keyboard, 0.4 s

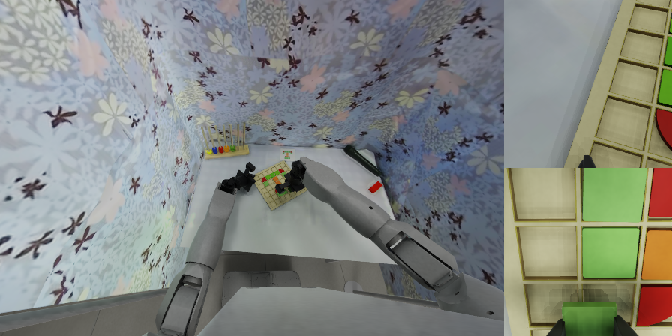R 205 796 377, 0 100 0, -49 0 87, 23. L 8 805 452, 58 55 60, 71 1 -70, 0. Base. Camera 824, 0 85 53, 100 0 0

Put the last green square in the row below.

R> a2 f8 w5 l1 x7
